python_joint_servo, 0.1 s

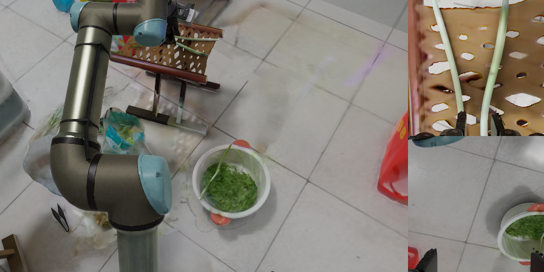R joints 2 -38 -108 -126 61 92, 260 -152 428, 49 -1 -87, -3 100 -2, 88. L joints -71 -132 -38 -82 85 -73, 850 370 344, 30 2 -95, -95 -3 -30, 26. Camera 131 -14 1139, 45 18 -87, 36 -93 0
right.servo_j([0.040, -0.659, -1.890, -2.205, 1.062, 1.606])
right.gripper.move(0.088)
left.servo_j([-1.237, -2.303, -0.671, -1.437, 1.488, -1.270])
left.gripper.move(0.026)

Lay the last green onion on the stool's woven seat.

left.servo_j([-1.242, -2.274, -0.622, -1.519, 1.489, -1.229])
left.gripper.move(0.025)
